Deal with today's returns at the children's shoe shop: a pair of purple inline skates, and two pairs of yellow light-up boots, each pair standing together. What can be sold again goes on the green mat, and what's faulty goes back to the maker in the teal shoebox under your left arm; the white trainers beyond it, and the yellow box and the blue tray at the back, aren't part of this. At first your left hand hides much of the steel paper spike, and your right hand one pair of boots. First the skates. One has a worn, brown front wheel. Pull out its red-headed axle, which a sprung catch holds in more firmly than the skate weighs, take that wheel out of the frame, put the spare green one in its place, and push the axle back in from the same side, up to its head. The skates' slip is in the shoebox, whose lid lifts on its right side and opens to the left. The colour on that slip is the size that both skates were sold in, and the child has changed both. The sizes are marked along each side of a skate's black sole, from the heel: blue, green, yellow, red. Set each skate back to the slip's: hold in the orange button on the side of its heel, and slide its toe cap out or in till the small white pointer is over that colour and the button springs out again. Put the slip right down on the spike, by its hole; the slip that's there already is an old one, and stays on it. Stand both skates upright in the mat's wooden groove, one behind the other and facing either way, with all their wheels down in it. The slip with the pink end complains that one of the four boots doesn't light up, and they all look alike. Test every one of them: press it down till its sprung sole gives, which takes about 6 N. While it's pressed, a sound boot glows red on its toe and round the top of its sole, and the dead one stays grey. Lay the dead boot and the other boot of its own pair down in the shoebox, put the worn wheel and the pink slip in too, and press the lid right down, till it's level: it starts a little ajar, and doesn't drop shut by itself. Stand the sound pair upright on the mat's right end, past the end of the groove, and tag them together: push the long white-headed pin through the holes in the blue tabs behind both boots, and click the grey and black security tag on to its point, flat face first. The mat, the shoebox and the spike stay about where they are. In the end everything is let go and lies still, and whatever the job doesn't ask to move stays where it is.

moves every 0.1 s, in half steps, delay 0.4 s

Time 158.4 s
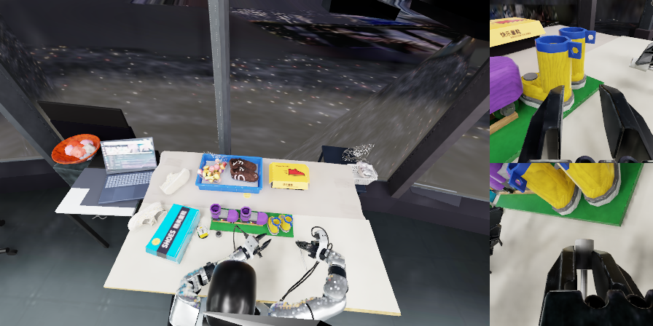C547 R574740350440548564575562524014e581694288 L541734353581501559559500419027e462726304

R572460552507596529490
R555446558520596516490
R553422560531594505490
R571408554532598498490
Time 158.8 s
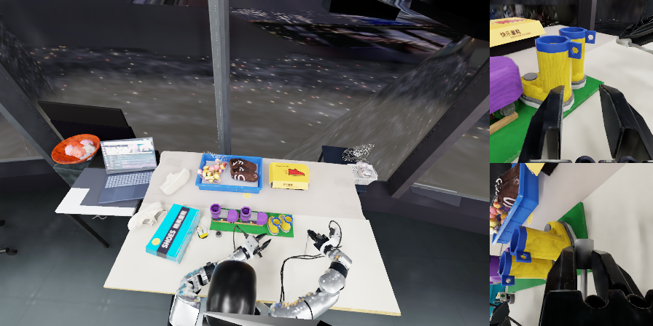C547 R589737361470544585558579479014e578698292 L541734353581501559559500419027e462726304

R557438540525578507490e444546540
R546466531519560512490e446530552
R536474520515540510490
R527482509509528505490
